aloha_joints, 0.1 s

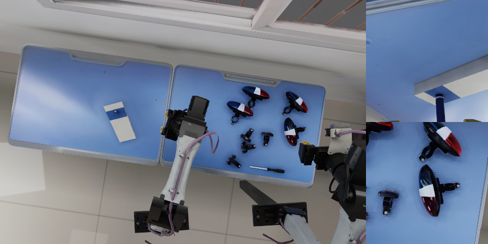R joints -12 77 98 -82 -5 -10, 279 -276 305, 48 -2 -87, -2 -100 1, 94. L joints -20 112 93 -72 -32 91, 375 187 124, 18 50 -85, -94 35 2, 33. Camera 333 132 1217, 4 -1 -100, -5 -100 0
[-0.356, 1.954, 1.626, -1.256, -0.563, 1.580, 0.35, -0.217, 1.344, 1.712, -1.438, -0.085, -0.179, 1.00]

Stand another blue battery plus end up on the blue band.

[-0.461, 1.891, 1.602, -1.275, -0.484, 1.559, 0.37, -0.217, 1.344, 1.712, -1.438, -0.085, -0.179, 1.00]
